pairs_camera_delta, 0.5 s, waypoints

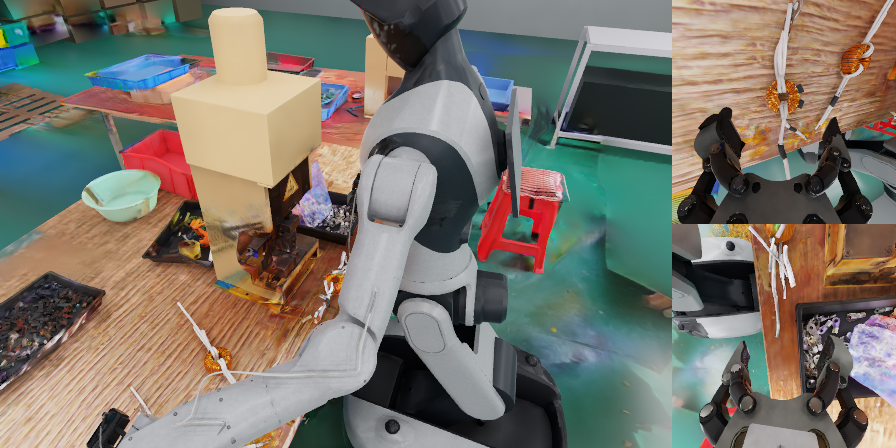R 93 -49 1348, -24 96 17, -90 -28 33, 99. L -322 434 781, -20 42 89, 41 -79 47, 111. Camera 951, 1 -78 -63

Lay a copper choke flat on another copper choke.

R: position x=+0 y=+0 z=+0 rotation rx=+0.1 ry=+0.0 rz=-0.1 grip=-1 | L: position x=-4 y=+28 z=+49 rotation rx=+0.5 ry=+0.0 rz=-0.8
